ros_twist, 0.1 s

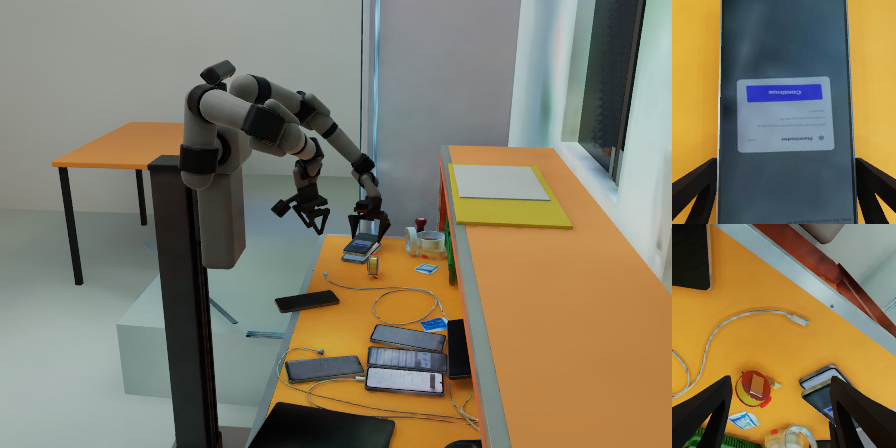R 243 14 167, 14 10 -98, -58 82 0, 62. L 377 278 38, -14 -48 -87, -96 28 1, 84. Camera 482 -1755 828, -9 93 -34, 100 10 0

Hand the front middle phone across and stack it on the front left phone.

right_twist: {linear: {x: 0.000, y: 0.000, z: 0.000}, angular: {x: 0.00, y: 0.00, z: 0.00}}
right_gripper: {position: 0.062}
left_twist: {linear: {x: 0.002, y: 0.001, z: -0.017}, angular: {x: 0.00, y: 0.00, z: 0.00}}
left_gripper: {position: 0.042}
